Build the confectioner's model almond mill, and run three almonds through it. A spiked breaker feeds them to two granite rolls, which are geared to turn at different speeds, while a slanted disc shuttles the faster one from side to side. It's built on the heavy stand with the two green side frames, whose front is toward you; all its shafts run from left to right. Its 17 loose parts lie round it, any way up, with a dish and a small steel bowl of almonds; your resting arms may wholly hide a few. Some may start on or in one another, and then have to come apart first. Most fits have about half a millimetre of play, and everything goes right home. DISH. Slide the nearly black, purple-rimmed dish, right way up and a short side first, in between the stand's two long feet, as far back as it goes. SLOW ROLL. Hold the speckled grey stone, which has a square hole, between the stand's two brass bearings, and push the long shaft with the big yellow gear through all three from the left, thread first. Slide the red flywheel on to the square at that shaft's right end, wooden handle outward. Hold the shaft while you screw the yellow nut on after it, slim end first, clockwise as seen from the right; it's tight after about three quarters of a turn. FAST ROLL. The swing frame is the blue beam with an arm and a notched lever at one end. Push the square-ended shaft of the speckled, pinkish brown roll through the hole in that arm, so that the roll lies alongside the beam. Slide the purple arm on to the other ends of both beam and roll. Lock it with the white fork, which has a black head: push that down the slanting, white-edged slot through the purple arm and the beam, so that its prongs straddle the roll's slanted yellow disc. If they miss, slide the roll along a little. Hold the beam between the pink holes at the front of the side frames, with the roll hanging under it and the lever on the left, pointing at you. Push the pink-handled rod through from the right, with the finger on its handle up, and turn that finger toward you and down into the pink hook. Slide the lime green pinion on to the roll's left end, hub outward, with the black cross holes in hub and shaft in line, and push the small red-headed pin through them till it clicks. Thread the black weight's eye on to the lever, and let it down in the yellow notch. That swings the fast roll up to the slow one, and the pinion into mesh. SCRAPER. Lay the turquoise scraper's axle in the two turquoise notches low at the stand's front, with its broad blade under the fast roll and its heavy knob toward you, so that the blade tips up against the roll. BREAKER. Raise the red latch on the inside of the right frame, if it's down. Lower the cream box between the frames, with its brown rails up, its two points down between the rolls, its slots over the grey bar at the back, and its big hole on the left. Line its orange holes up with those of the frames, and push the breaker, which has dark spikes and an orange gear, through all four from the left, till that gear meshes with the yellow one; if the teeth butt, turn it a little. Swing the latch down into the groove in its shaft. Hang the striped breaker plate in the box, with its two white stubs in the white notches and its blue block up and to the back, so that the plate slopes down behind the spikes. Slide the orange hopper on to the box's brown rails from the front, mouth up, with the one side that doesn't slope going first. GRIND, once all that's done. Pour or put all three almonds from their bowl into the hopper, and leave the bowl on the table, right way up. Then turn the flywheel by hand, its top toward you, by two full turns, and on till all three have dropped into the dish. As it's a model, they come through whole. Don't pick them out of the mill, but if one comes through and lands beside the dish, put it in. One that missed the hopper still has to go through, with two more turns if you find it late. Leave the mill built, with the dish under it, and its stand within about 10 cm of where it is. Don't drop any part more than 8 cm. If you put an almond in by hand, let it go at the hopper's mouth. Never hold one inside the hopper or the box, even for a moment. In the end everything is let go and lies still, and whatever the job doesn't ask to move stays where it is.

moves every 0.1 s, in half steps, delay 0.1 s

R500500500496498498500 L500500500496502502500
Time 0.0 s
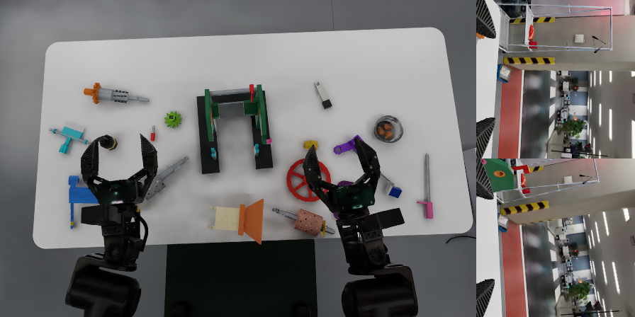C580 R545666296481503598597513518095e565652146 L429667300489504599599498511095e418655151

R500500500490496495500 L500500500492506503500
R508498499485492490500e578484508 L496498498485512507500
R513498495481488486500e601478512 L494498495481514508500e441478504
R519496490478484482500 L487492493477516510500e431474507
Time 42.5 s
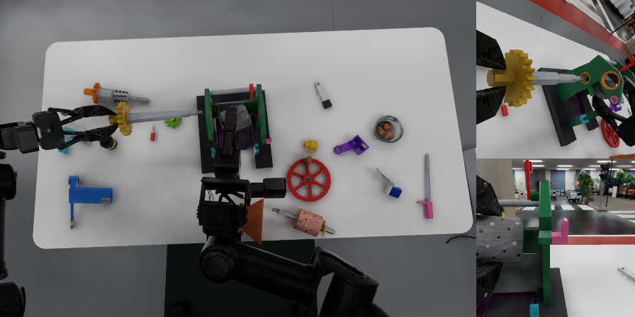C580 R493685313513535593501594465055e544656211 L421687309580552530507542410022e390635214

R491482509505498492490
R493488505
R492490503
R492492503
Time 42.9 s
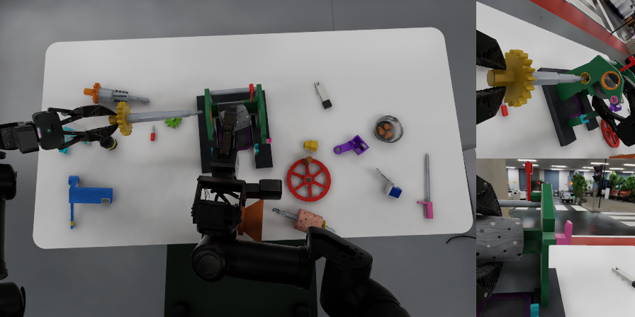C580 R493684313514534593503594465055e543653218 L421687309580552530507542410022e390635214

R494492503
R494494501e499504494
R494494501e499504494
R496502498
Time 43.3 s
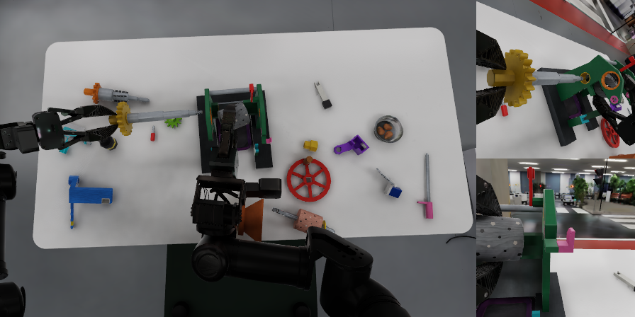C580 R492683314513532594503594467055e543653218 L421687309580552530507542410022e390635214

R500504498
hold
Re501504492
Re501504492
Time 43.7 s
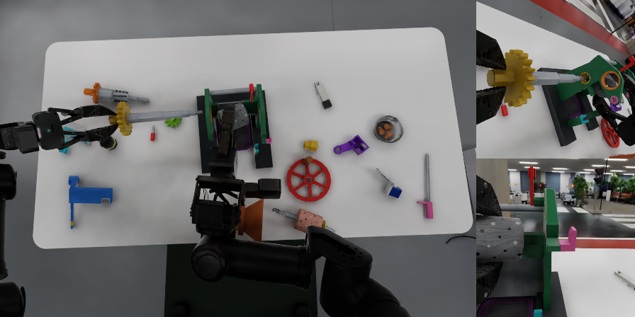C580 R492683314513533594503594466055e543653218 L421687309580552530507542410022e390635214

R498500500502504498490
R502498498502500498490
hold
hold
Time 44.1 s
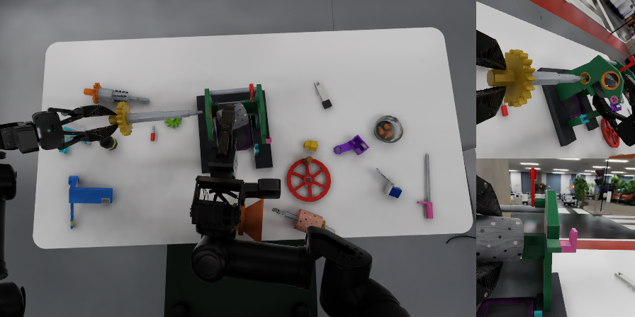C580 R492683314513532594504594467055e543653218 L421687309580552530507542410022e390635214

hold
hold
R503492486502494500490
R505484472502486500490
R506482464500482500490
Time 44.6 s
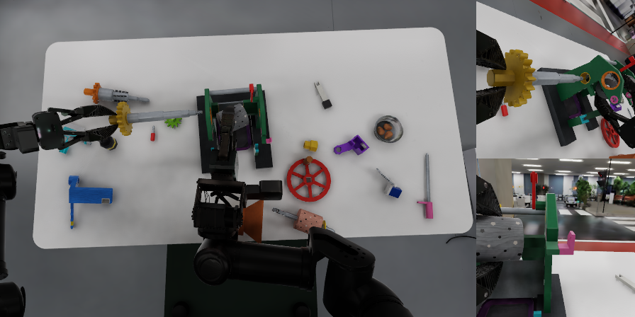C580 R492682311508532594505594468055e548654217 L421687309580552530507542410022e390635214

R504476462500480500490e571512475
R504472462500478500490e572514461
R512486457498480502490
R513472451498482498490
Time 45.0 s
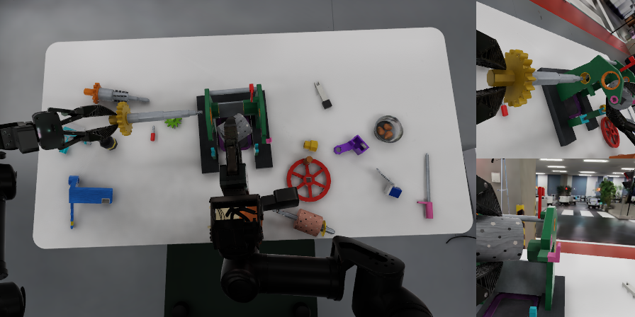C580 R493676301493532594511594469055e564655213 L421687309580552530507542410022e390635214

R510460443497482492490
R510448457494478481490e566490480
R519440472490478475490e573480489
R544452486488484475490
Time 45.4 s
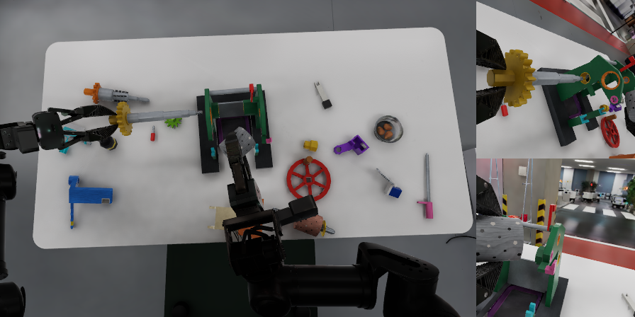C580 R495669292484539591528590466055e576651212 L421687309580552530507542410022e390635214

R545460496491482473490
R556476502491484471490
R566488501489486471490
R570504499487490473490e569452495
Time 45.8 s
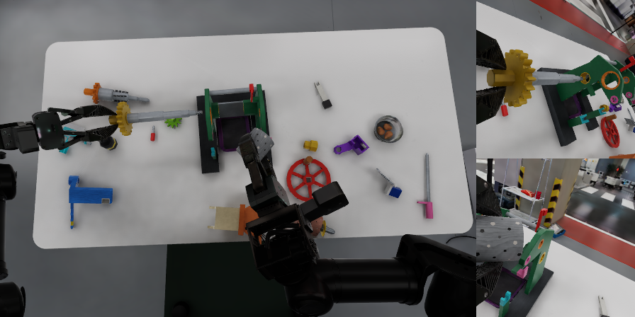C580 R508666291484553583553576462055e593641214 L421687309580552530507542410022e390635214

R571508497488494475490e560458484
R563512496492498481490
R559516496492498483490
R563520494490498481490
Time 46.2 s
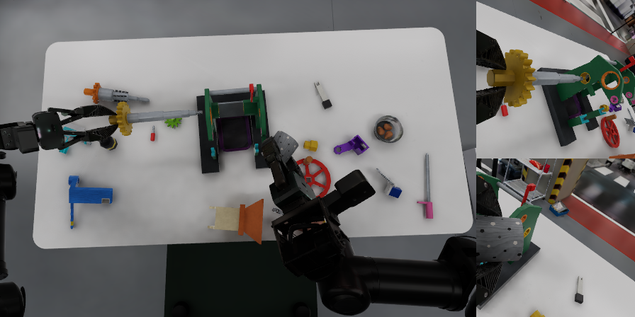C580 R519670289489562578563565458055e603634213 L421687309580552530507542410022e390635214

R567522495490498481490
R542512498495500489490
R541512496497502490490
R551524489491500487490
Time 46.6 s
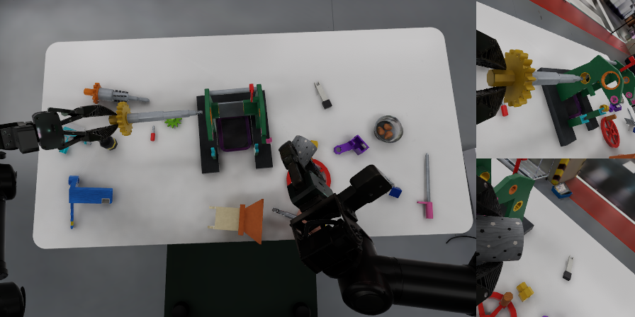C580 R529674288495566575569556455055e609627210 L421687309580552530507542410022e390635214

R566534486487500485490
R541514494495500489490
R539516492497502492490e514490481
R550530487493502489490e516488475
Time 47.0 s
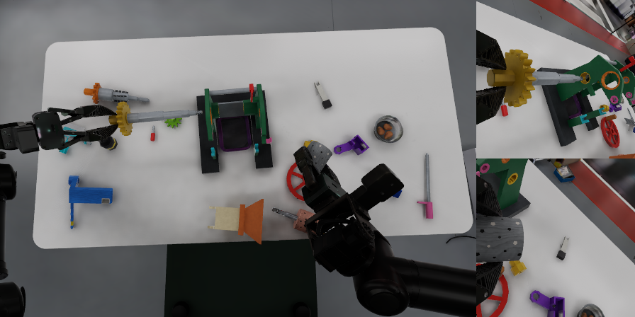C580 R540681284502572570574546451055e614623207 L421687309580552530507542410022e390635214

R564540482489504487490
R541522490493502491490
R537524490495502491490
R548534485493504489490
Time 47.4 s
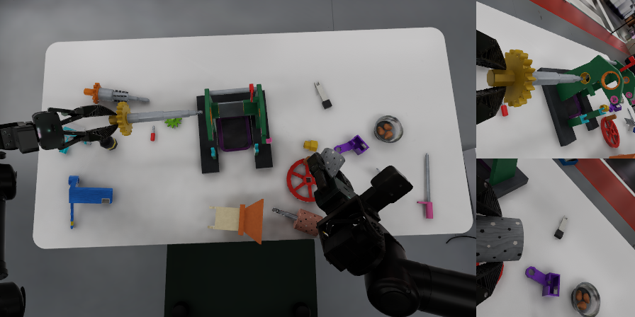C580 R549687282508575565576538447055e617620203 L421687309580552530507542410022e390635214

R558544478489506487490
R538528486493502493490
R536530485493502493490
R546540480493504491490
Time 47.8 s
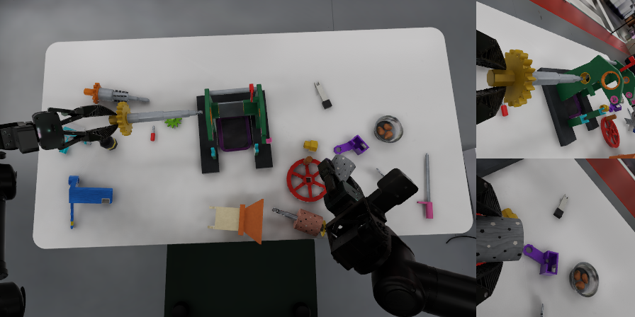C580 R556693279513578561577531444055e618618201 L421687309580552530507542410022e390635214

R551550475491506489490
R534532481493504493490
R525528486494502495490
R527530489496502496490
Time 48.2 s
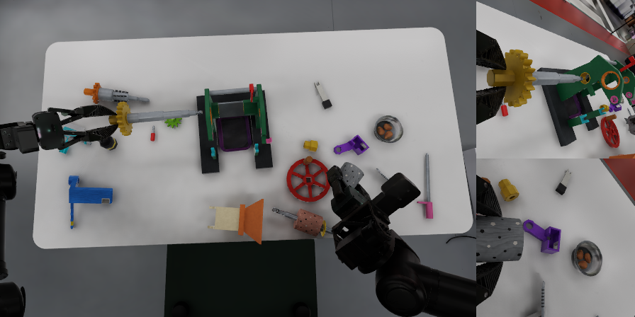C580 R564701275518580557577525441055e619618200 L421687309580552530507542410022e390635214

R528532485494504495490
R523526488494504495490
R517518494
R511516493
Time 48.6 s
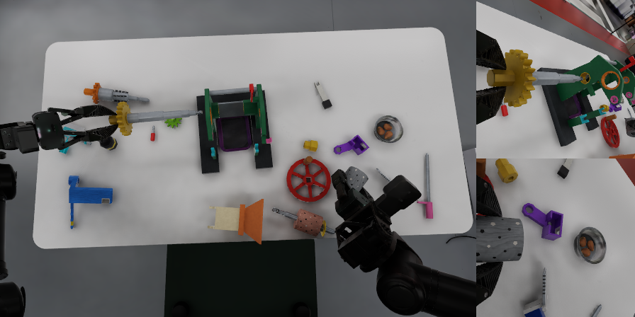C580 R568707273522581554577521439055e619618199 L421687309580552530507542410022e390635214

R509514493498500498490
R511514493
R508512497498502498490
R509512495
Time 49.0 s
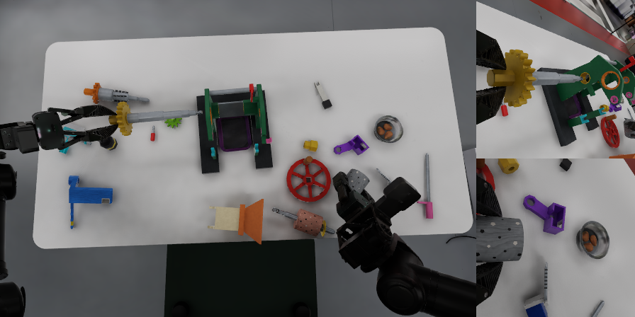C580 R570709272523581553577519438055e619618198 L421687309580552530507542410022e390635214

R508512497
R506508497
R504502498
hold
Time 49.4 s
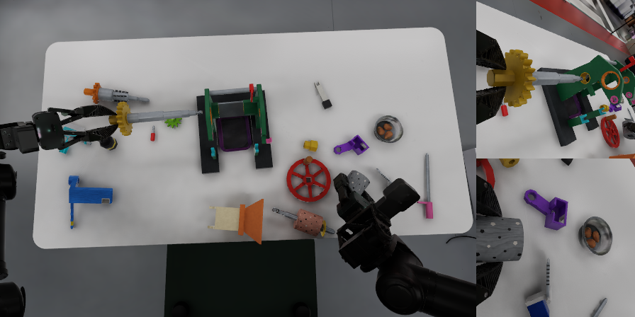C580 R571711271523582553576519438055e619619198 L421687309580552530507542410022e390635214

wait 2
R502510500
R500516500
R498516500
R496512502
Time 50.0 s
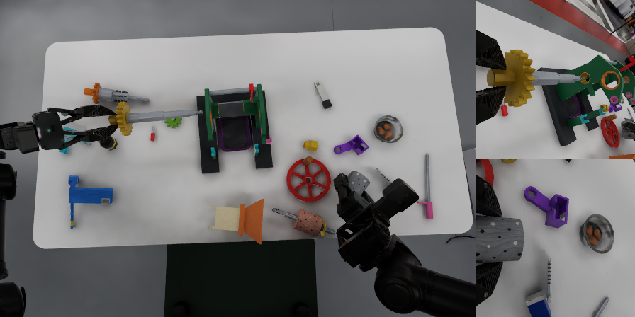C580 R571713271523582553576518438055e618620198 L421687309580552530507542410022e390635214

R498510500
R498506500500500500514
R498502500498500500512
R498500502500500500510
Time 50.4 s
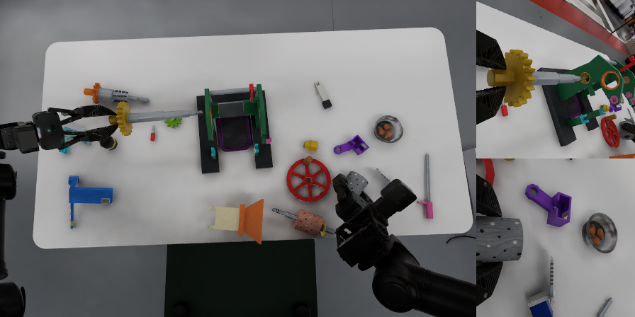C580 R571714271524582552576518438064e618621199 L421687309580552530507542410022e390635214

R498498504
R498498504
hold
hold
